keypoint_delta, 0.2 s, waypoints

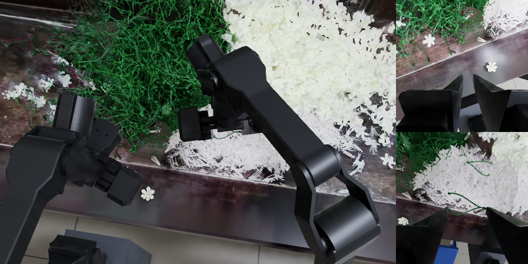R 60 702 290, 4 100 3, 99 -4 12, 56. L -181 707 213, 13 96 23, 87 0 -50, 16. Camera 817, 0 92 38, 100 0 0

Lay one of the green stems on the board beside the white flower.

R481467458501498514491499518 L457469514496496524501496513
